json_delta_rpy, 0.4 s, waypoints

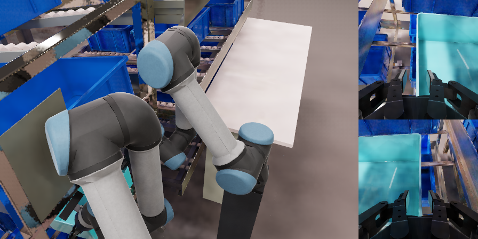R 499 -146 30, 54 5 -84, 0 -100 -6, 34. L 501 153 28, 54 -6 -84, 1 -100 7, 34. Camera -41 565 1011, 28 -71 -65, -93 -37 0

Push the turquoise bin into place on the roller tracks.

{"right": {"position": {"x": -71.2, "y": 72.6, "z": 33.1}, "rotation": {"roll": -3.7, "pitch": -7.0, "yaw": 0.3}, "grip": 0.87}, "left": {"position": {"x": -76.6, "y": 11.0, "z": 53.4}, "rotation": {"roll": -0.9, "pitch": 0.4, "yaw": -0.8}, "grip": 0.87}}
